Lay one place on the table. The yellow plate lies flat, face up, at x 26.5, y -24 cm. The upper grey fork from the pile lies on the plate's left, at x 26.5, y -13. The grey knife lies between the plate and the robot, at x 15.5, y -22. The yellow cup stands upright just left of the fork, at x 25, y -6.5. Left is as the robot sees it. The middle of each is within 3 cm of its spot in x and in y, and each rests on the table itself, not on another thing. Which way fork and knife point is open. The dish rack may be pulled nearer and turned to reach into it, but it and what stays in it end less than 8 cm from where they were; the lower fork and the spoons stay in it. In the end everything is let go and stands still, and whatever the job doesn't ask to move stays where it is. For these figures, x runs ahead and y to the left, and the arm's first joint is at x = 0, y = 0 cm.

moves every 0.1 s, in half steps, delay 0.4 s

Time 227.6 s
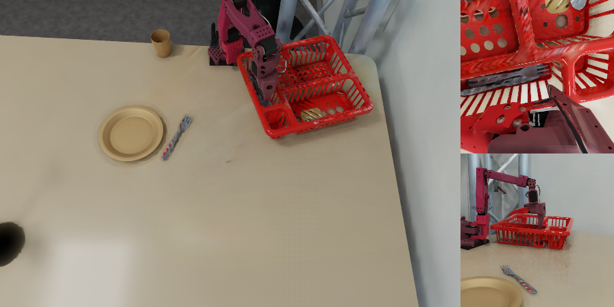C563 R526672377505599489510489401110

hold
hold
hold
hold
hold
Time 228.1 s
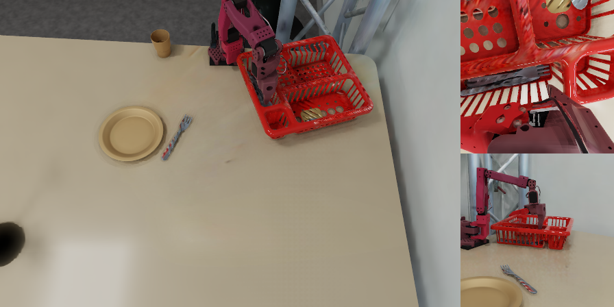C563 R526673377504599489511489401110

R500522500503498501500
R501540502
R497530505
R499524504503500501500
R499526503503500501500
R499522504
R498514507505500503500
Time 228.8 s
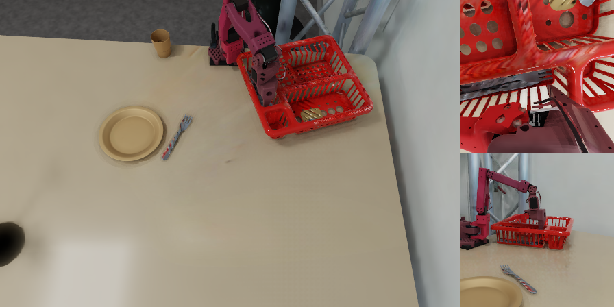C563 R526678377504599490511490401110

R497512509508500504500
R497506511508500504500
R497502516
R497500511
R496500514
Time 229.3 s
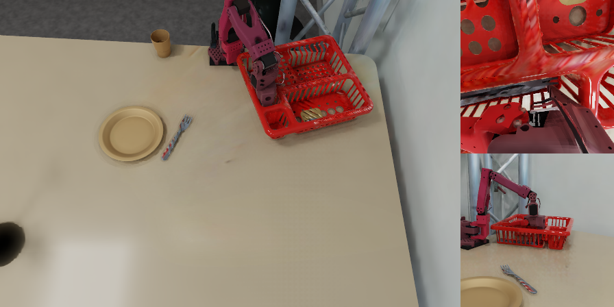C563 R525683378502600493512493401110

R496498514
R496500514
R497502509
R498502507
R498502507505500503500
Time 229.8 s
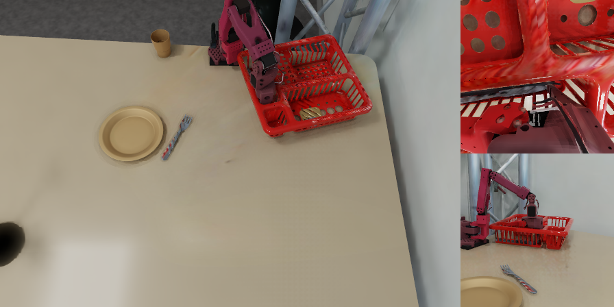C563 R525684380501600496513496401110

R498502507
R496502508505502503500
R497502505
R497502505
R497500505
R499500503
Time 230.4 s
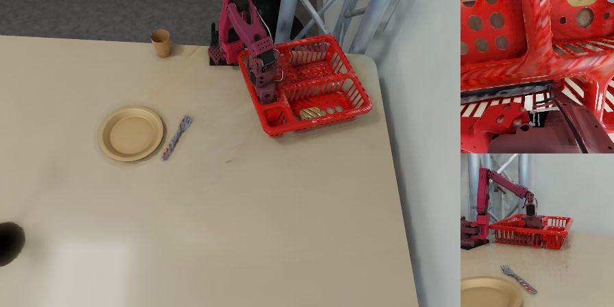C563 R525683380503600493514493401110

R499502503
R499500503
R499490504503500501491
R497480505503502503491
R497476503503500501475
R497476505503496501480
R496476508501496502467
R496476508500498500477
R495476510503498501467
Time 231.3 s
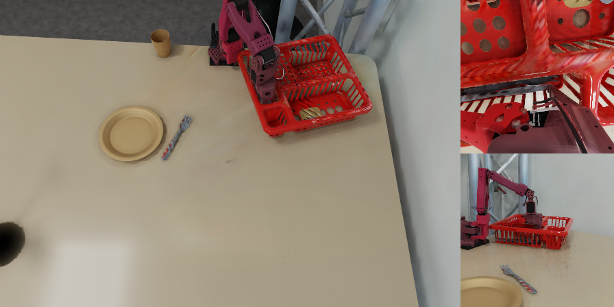C563 R525680380502600494512494401099

R495478512503498501478
R496488508503500501487
R497498505
R497502505
R497502505
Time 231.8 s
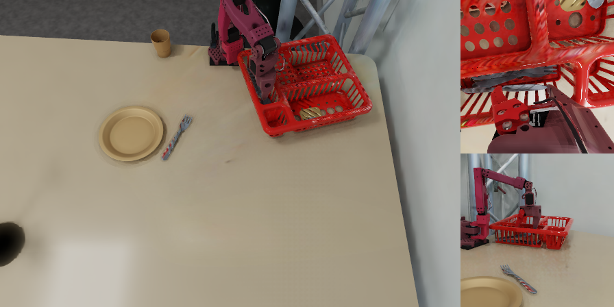C563 R525674381503600493512493401052

R497502505
R497502505
R497502505
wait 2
R497494503
R493486504
R492482502500500500495
R490484503500500500495
R489484499500502500495
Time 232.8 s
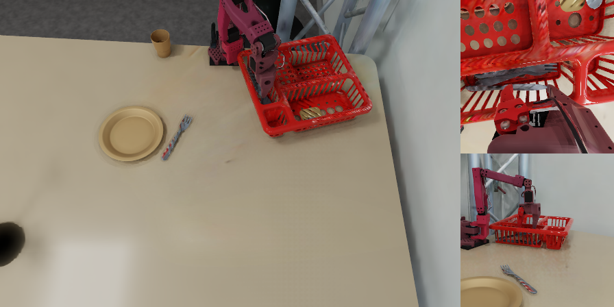C563 R524672382503600493512493401045

R489482499
R493490498
R497496497
R496498495
R498498494
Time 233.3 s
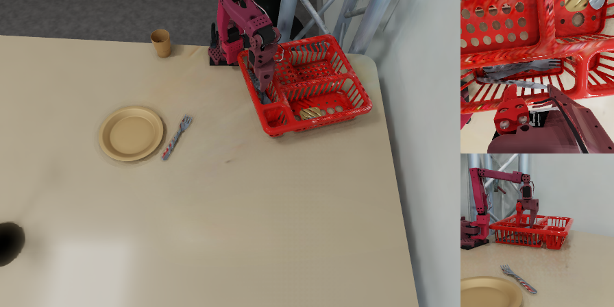C563 R523668384502600495514495401039

R498500494
R496500495
R499498496
hold
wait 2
R499494503
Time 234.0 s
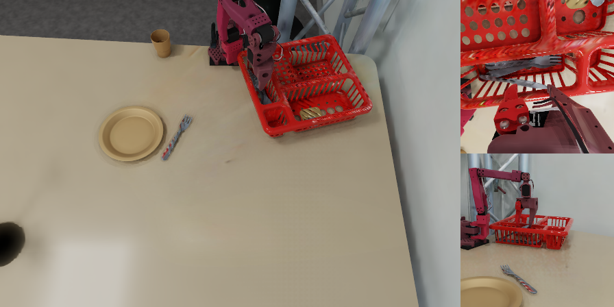C563 R522668384501600496513496401039

R497486505497502499500
R498482507497502499494
R500484506497502499494
R501484504497500499492
R505480496492498494495
R507480496490498495495
R507482496489498493500
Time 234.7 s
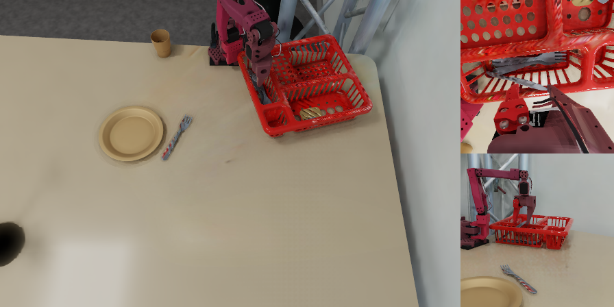C563 R521666387499600500513500401036

R508486498487498493500
R506488500489498493500
R507492502490498495500
R507494502490496495500
R508494498490498495500
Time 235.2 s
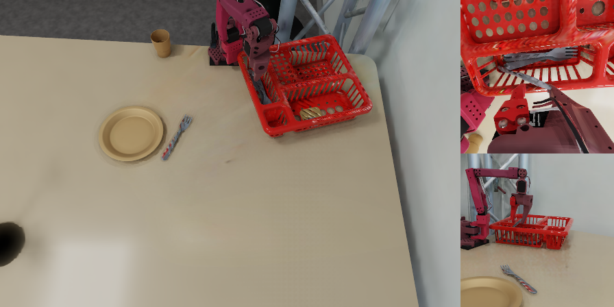C563 R519665390497600504513505401028

R510494491490498495500
R510494491490498495500
R510492491490500495500
R510492491490500495500
R510494491490498495500
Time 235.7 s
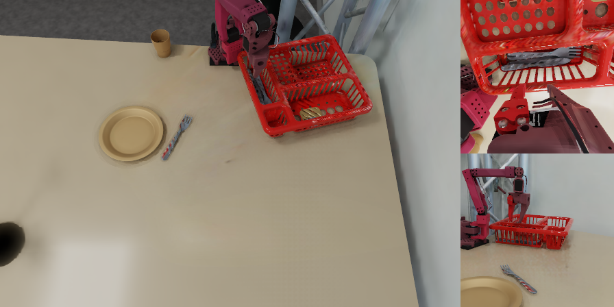C563 R519664392498600503515503401028

R506496492492500496500
R505496494494500495500
R505498494
hold
hold
hold
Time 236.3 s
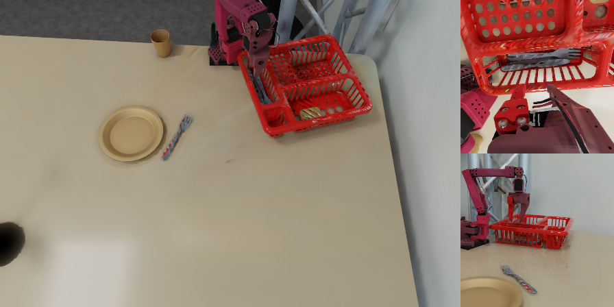C563 R519664392498600502515502401028

hold
R507502483497502499520
R515504468494502495520
R517508461492502496537
R515508460492504496527
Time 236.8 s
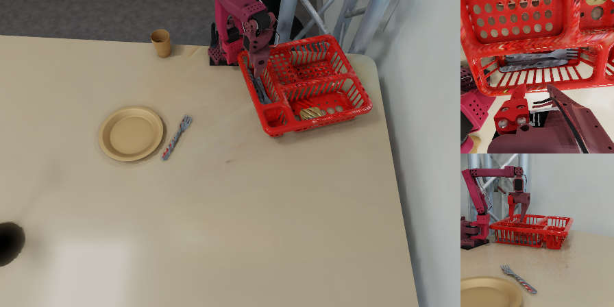C563 R519663391499600500515500401028

R513524462492504494539
R512538465490504495526
R505550477492504496526
R499554490495504497514
R494538495500504500508
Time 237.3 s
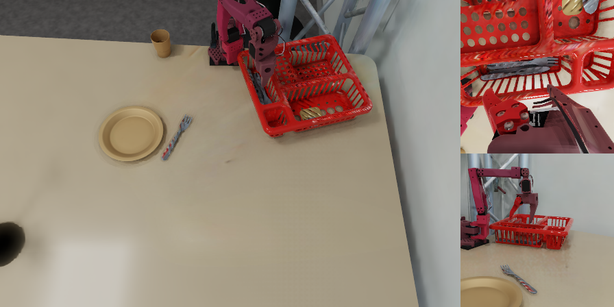C563 R524665383504600491515491402072

R494530500
R494532500
R492530502
R494524502
R494520502
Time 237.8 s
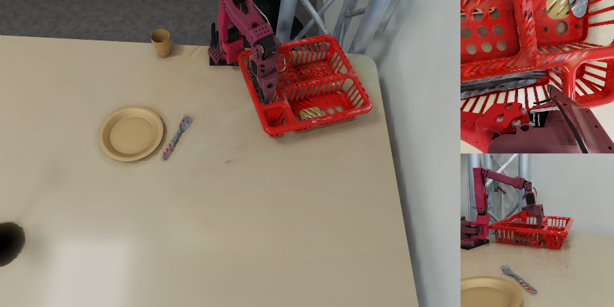C563 R527674377508598483513482403103

R494518502
R494514502
R494514502
R494516502
R495516504
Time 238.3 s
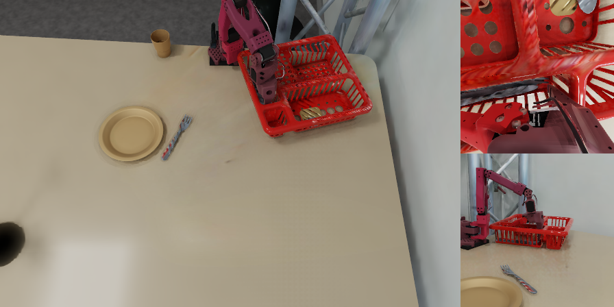C563 R527680377508598484513483402103

R495510504
R494506502
R496504501
R496504501
R496504501
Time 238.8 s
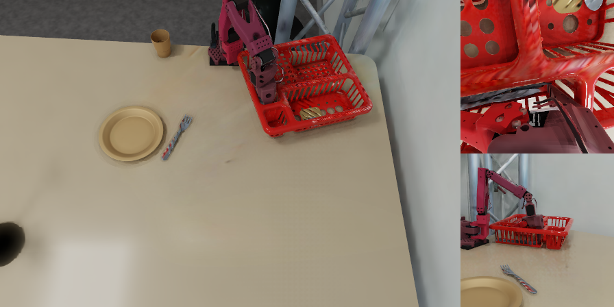C563 R527683377508598484513483402103

R496504501
hold
hold
hold
R498500507505502503500
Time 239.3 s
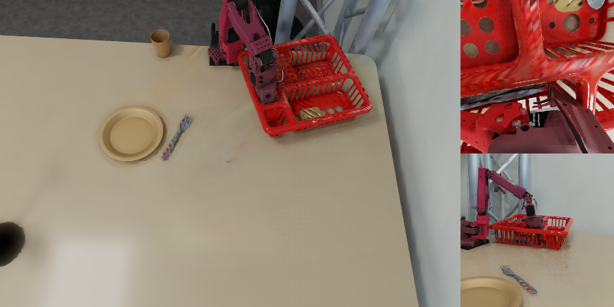C563 R527683377508598484513483402103

R498500513510500505500
R497500516513498507500
R497500516513498508500
R499498511510498505500
R499498511510498505500
R497498511510498505500
R497500511508498504500
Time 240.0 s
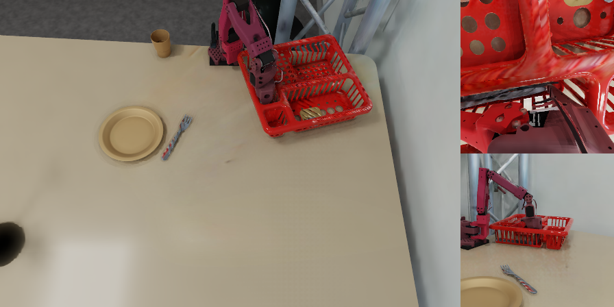C563 R525684380504599491512490401103

R500500508505498503500
R500500508505498503500
R500500508505498503500
R500502508
R500502508
